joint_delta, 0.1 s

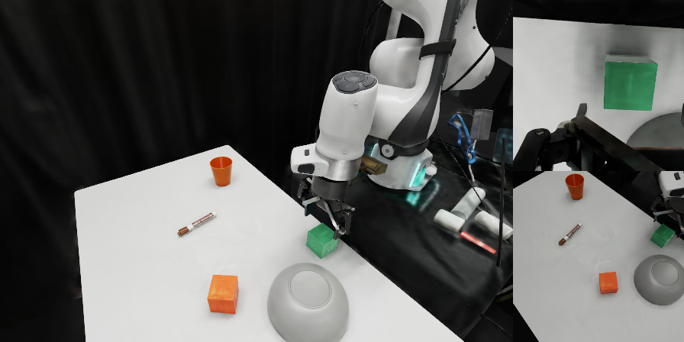R joints 25 1 -16 -164 -12 165 15, 345 59 90, -1 -3 -100, -9 100 -3, 85. Camera 705 357 554, -43 -71 -56, -85 53 -2

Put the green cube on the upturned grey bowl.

R496499502475555530451499
